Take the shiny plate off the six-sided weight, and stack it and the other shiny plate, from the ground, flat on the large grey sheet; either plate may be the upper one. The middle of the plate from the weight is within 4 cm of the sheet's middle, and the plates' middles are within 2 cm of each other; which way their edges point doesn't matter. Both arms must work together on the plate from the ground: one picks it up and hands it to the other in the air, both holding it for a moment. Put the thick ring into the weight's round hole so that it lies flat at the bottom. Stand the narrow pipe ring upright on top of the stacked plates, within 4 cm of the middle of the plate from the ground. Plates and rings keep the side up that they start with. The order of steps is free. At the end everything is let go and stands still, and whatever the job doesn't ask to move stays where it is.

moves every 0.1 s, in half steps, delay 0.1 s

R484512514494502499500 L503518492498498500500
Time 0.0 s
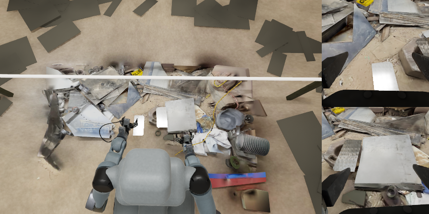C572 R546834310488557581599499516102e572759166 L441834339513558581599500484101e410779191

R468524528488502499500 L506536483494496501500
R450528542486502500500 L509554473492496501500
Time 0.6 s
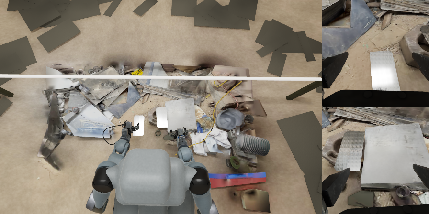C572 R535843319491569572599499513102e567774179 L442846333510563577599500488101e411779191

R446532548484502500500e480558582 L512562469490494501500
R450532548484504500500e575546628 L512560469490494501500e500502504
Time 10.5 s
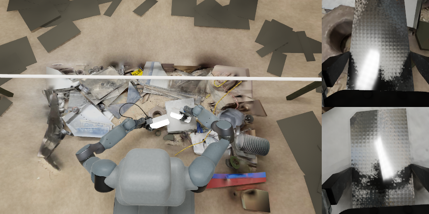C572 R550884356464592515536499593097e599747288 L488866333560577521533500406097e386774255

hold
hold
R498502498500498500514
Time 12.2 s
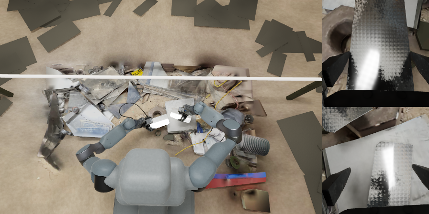C572 R538865350450587503511503599101e605738288 L488866333560577521533500406097e386774255

R442474483499468520500
R444476481501468520500
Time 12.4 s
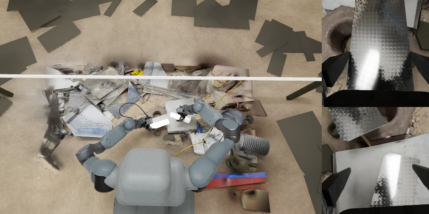C572 R534863348445584498502504600101e604739289 L488866333560577521533500406097e386774255

R446476481501468520500
R446476479500468518500
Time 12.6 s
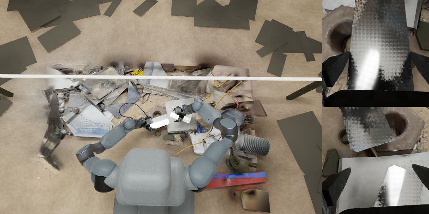C572 R526860345439578489486503599101e600741291 L488866333560577521533500406097e386774255

R442484483500472516500
R444492483500476514500
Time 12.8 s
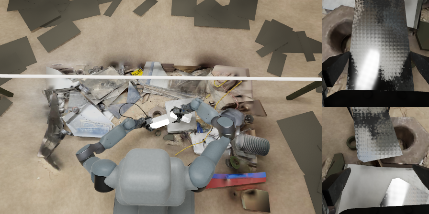C572 R522858343437576484478503598101e598742293 L488866333560577521533500406097e386774255

R452496484500482512500
R463506489499492506500
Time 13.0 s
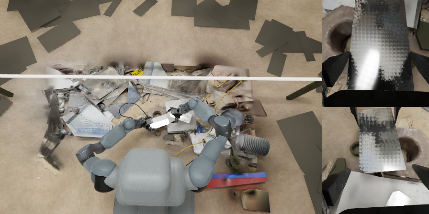C572 R516857341435572478470501595101e594744295 L488866333560577521533500406097e386774255

R470512494
R475512493
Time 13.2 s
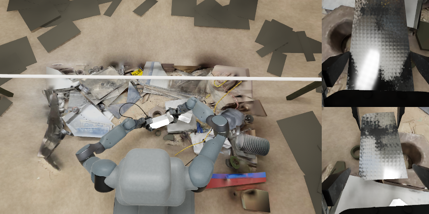C572 R512858340434571476467501595101e592745296 L488866333560577521533500406097e386774255

R481510494
R485508494e495516495
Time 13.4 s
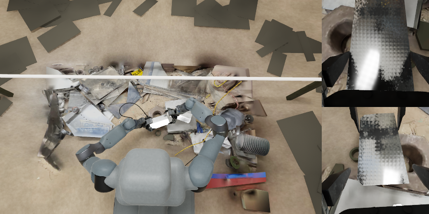C572 R511859339434571477468501595101e591746296 L488866333560577521533500406097e386774255

R485508494500498502500e493516495
R482504496
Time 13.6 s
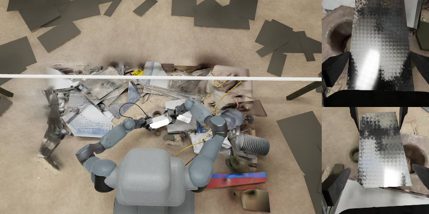C572 R509861338434571476467501594101e590748295 L488866333560577521533500406097e386774255

R484506498
R484506498
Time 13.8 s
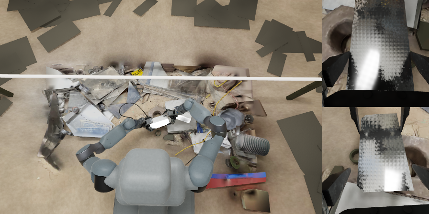C572 R508861338434571476467501594101e589749295 L488866333560577521533500406097e386774255

R490504499
R496500500
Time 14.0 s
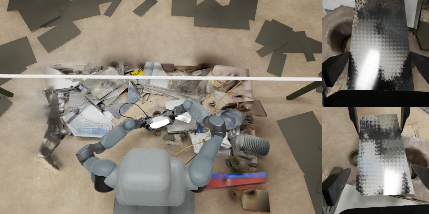C572 R507862338434571476467501594101e589749295 L488866333560577521533500406097e386774255

hold
hold
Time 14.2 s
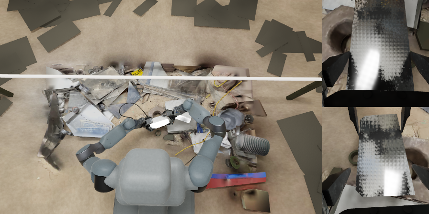C572 R507862338434571476467501594101e589749295 L488866333560577521533500406097e386774255

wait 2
R494504501
R486510500
R482512498
R484512498
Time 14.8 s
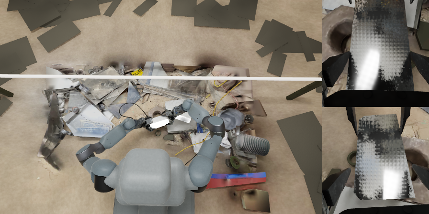C572 R505863337433571476467501594101e587750296 L488866333560577521533500406097e386774255

R490510501
R492508499
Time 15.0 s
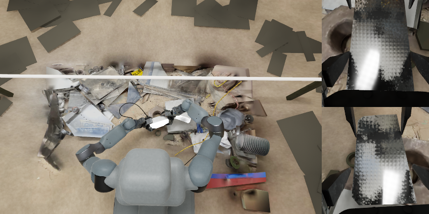C572 R504864337434571476467501594101e587751296 L488866333560577521533500406097e386774255

R494508497
R494508497
